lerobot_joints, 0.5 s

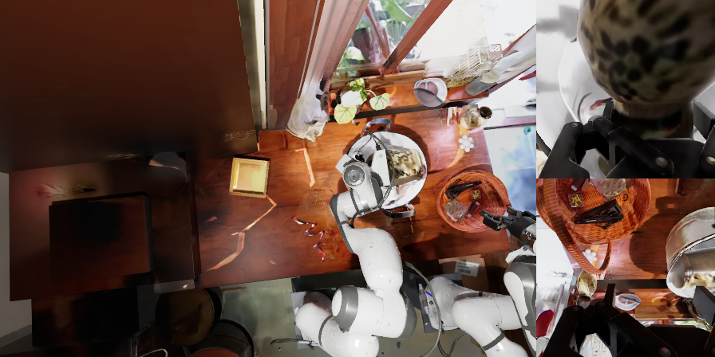R joints -3 -63 -8 -161 -2 126 -8, 346 -333 225, 47 3 -88, 1 100 4, 89. L joints -44 15 23 -125 -44 147 -78, 558 23 -7, 13 -37 -92, -99 -3 -13, 89. Camera 398 443 1401, 13 -2 -99, -12 -99 0
{"right_j1.pos": -3.4, "right_j2.pos": -63.3, "right_j3.pos": -8.1, "right_j4.pos": -161.2, "right_j5.pos": -1.8, "right_j6.pos": 125.9, "right_j7.pos": -8.3, "right_grip.pos": 100, "left_j1.pos": -43.8, "left_j2.pos": 14.7, "left_j3.pos": 22.9, "left_j4.pos": -124.8, "left_j5.pos": -44.5, "left_j6.pos": 146.5, "left_j7.pos": -77.6, "left_grip.pos": 100}

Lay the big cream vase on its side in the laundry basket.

{"right_j1.pos": -3.4, "right_j2.pos": -63.3, "right_j3.pos": -8.1, "right_j4.pos": -161.2, "right_j5.pos": -1.8, "right_j6.pos": 125.9, "right_j7.pos": -8.3, "right_grip.pos": 100, "left_j1.pos": -44.2, "left_j2.pos": 1.5, "left_j3.pos": 25.9, "left_j4.pos": -126.4, "left_j5.pos": -30.4, "left_j6.pos": 140.1, "left_j7.pos": -89.5, "left_grip.pos": 100}
